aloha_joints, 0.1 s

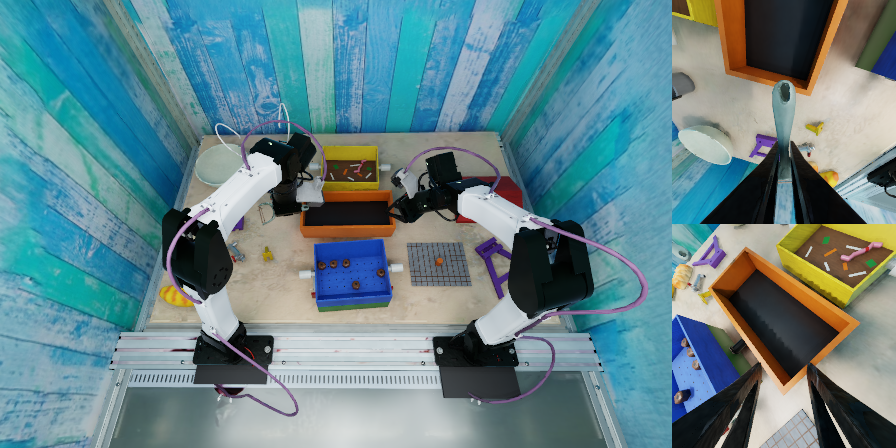R joints 15 96 63 -28 -33 -18, 359 -117 119, 27 63 -73, 71 -64 -29, 43. L joints -26 106 95 -76 -12 51, 340 179 151, 15 16 -98, -96 -22 -18, 12. Camera -108 22 852, 49 3 -87, 1 -100 -2
[-0.459, 1.844, 1.666, -1.322, -0.215, 0.889, 0.13, 0.256, 1.668, 1.107, -0.481, -0.569, -0.315, 0.47]

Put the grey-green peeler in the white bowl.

[-0.375, 1.832, 1.701, -1.258, -0.257, 1.009, 0.00, 0.233, 1.572, 1.057, -0.577, -0.641, -0.518, 0.48]
